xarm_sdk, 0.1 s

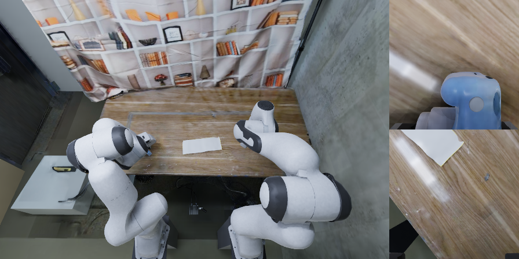R 423 -280 252, 0 -1 -100, 78 -62 0, 75. L 449 346 29, 12 -19 -97, 55 -80 23, 54. Camera -131 18 1225, 53 1 -85, 1 -100 0
right.set_servo_cartesian([423.0, -280.0, 252.1, 179.8, 0.4, 51.6])
right.set_gripper_position(818)
left.set_servo_cartesian([449.2, 346.3, 29.2, 167.0, 0.2, 34.3])
left.set_gripper_position(591)

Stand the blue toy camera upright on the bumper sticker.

right.set_servo_cartesian([423.2, -280.0, 252.0, 179.8, 0.3, 51.7])
right.set_gripper_position(850)
left.set_servo_cartesian([449.1, 346.7, 29.1, 167.0, 0.2, 34.3])
left.set_gripper_position(482)
